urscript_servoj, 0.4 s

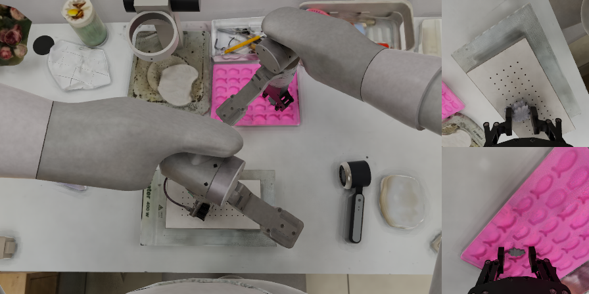R joints 87 18 -120 -69 14 7 60, 468 -94 24, 0 0 -100, 75 66 0, 34. L joints -116 19 116 -125 -61 55 -36, 231 30 173, -1 0 -100, -88 47 0, 26. Camera 146 -9 878, 24 4 -97, 0 -100 -4
servoj([1.5136, 0.3071, -2.0887, -1.1958, 0.2375, 0.1140, 1.0445]) # right
rq_move(134) # right
servoj([-2.0189, 0.3285, 2.0198, -2.1742, -1.0654, 0.9606, -0.6247]) # left
rq_move(162) # left

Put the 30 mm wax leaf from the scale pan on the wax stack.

servoj([1.5069, 0.3046, -2.0936, -1.1876, 0.2354, 0.1095, 1.0351]) # right
rq_move(185) # right
servoj([-2.0512, 0.3137, 2.0531, -2.1736, -1.0944, 0.9295, -0.5984]) # left
rq_move(108) # left
